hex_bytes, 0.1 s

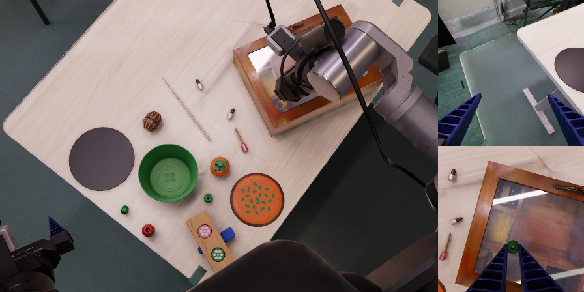R 143 1036 424, -26 92 29, 74 -1 68, 19. L -366 1019 116, -34 60 72, 91 3 41, 103. Camera 1105, 0 96 27, 100 0 0

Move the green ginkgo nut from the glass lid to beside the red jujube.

8187F1793800800800FFF800800800800800800000
